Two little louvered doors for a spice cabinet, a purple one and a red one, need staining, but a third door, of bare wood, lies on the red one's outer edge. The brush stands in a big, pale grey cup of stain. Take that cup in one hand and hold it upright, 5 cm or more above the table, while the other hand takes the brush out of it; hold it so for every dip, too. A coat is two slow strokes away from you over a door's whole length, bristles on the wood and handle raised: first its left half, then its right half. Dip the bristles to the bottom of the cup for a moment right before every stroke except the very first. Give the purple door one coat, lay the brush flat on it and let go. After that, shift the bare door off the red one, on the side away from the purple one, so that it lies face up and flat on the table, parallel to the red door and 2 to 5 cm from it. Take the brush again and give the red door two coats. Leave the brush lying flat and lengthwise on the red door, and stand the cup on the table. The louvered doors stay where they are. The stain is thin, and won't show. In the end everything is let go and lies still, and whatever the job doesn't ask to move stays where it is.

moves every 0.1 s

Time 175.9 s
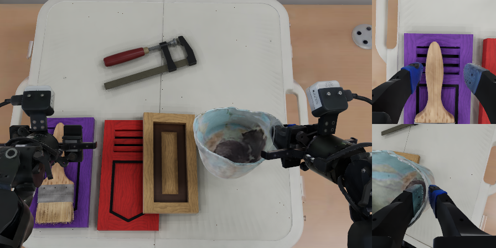C570 R533669306455569557589539524006e557634222 L441694313499585553600501500048e434638233

L520483487499499500500
L525484487
L529489487500500499495
L534495483499500499495
L536497482
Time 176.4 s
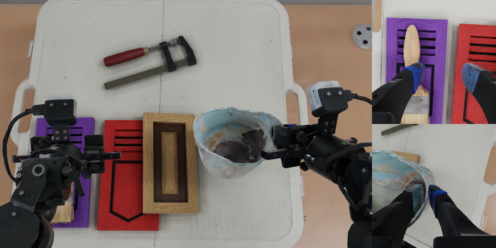C570 R533669306455569557589539524006e557634222 L453689306497586552600502502044e436640228

L535497483498500499500
L535497483e519506491
L535497483499501498500e521506490
L535498482498500497494
L529498484498499499494
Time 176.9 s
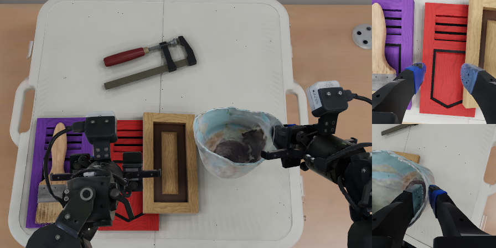C570 R533669306455569557589539524006e557634222 L469687298498587549600501503040e444642225

L527497487
L522498489
L514499492
L511502493
L509505494499500499500e511501494
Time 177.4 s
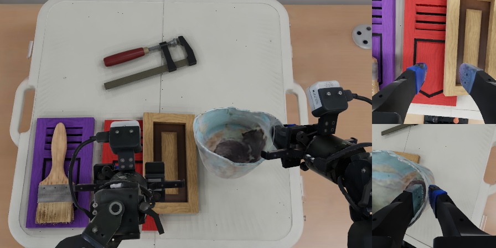C570 R533669306455569557589539524006e557634222 L477687294498587549600501502038e448643223

L509506495e512501494
L506506495
L503505497
L504504497
L505504497
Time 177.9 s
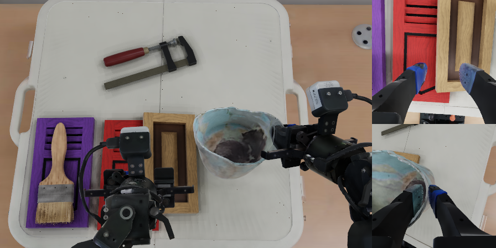C570 R533669306455569557589539524006e557634222 L481689292499588548600500502038e452643222

L505504497
L502503498
hold
hold
hold
